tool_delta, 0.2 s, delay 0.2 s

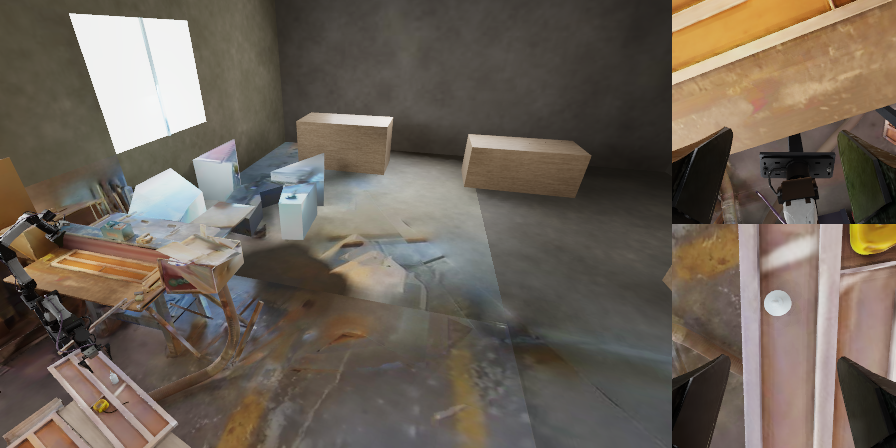R -1205 1464 1110, 57 76 -33, -55 5 -83, 86. L -1937 1256 1936, 28 89 35, 82 -2 -58, 87. Camera 1556, 0 50 87, 100 0 0

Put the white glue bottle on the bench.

R482492525498488494501 L500500500
